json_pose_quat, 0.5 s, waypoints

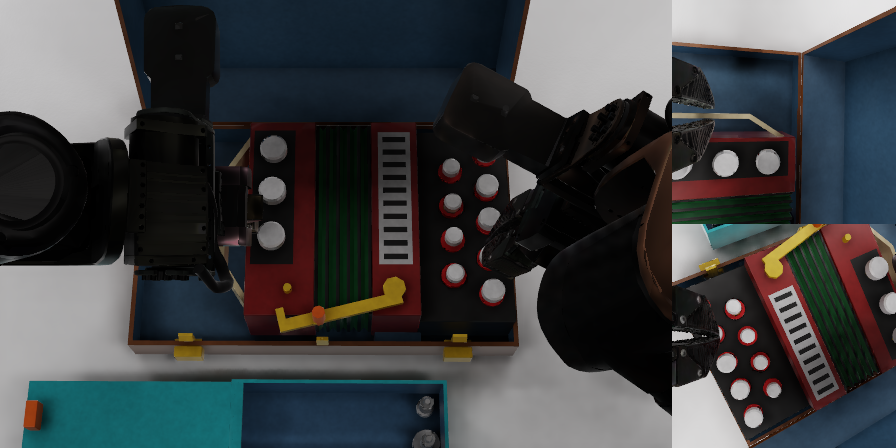R 441 -116 81, 13 27 -95, 92 -40 1, 0. L 462 117 76, 31 1 -95, 4 -100 0, 11. Camera 159 0 861, 36 2 -93, 3 -100 -1
{"right": {"position": [0.441, -0.116, 0.081], "rotation": [0.080, -0.825, -0.543, -0.131], "gripper": 0.000}, "left": {"position": [0.462, 0.117, 0.076], "rotation": [0.002, -0.988, -0.018, -0.156], "gripper": 0.011}}

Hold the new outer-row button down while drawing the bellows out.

{"right": {"position": [0.440, -0.114, 0.077], "rotation": [0.083, -0.825, -0.544, -0.130]}, "left": {"position": [0.461, 0.117, 0.072], "rotation": [0.001, -0.988, -0.015, -0.155], "gripper": 0.009}}
